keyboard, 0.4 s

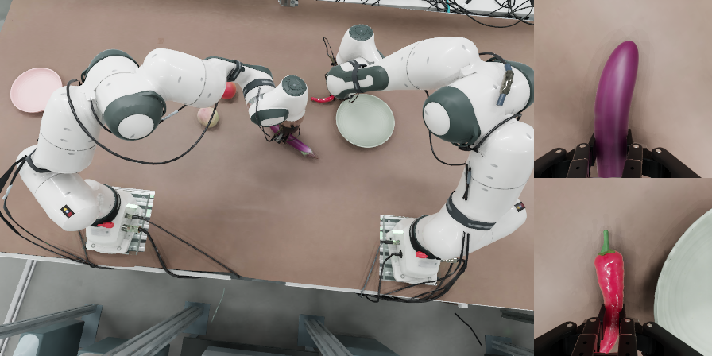R 276 1117 644, 0 100 0, 60 0 -80, 18. L 85 1117 467, 0 100 0, 65 0 76, 34. Camera 1136, 1 96 26, 100 -1 0

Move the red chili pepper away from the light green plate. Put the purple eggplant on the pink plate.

R> r23 x17 L> a18 r49 w8 x34
